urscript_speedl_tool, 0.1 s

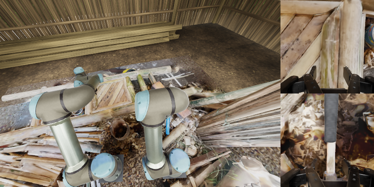R 4 1010 466, 0 100 -1, -95 0 -33, 58. L -521 869 710, 1 100 -2, -94 1 -33, 61. Camera 1030, -2 77 63, 100 2 0

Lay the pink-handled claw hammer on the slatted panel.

speedl(in_tool([-0.004, 0.003, 0.009, 0.00, 0.00, 0.00]), a=5) # right
rq_move(85) # right
speedl(in_tool([0.000, 0.000, 0.000, 0.00, 0.00, 0.00]), a=5) # left
rq_move(78) # left
